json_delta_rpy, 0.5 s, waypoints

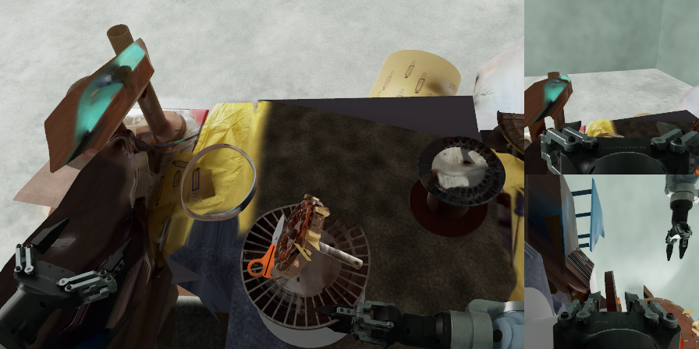R 377 30 163, 10 99 0, 16 -1 99, 35. L 421 326 373, 92 -26 -29, -27 -96 0, 104. Camera 159 -2 925, 53 17 -83, 9 -99 -14

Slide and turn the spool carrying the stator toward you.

{"right": {"position": {"x": -2.6, "y": 50.6, "z": 2.1}, "rotation": {"roll": 0.0, "pitch": 0.8, "yaw": -35.0}, "grip": 0.35}}
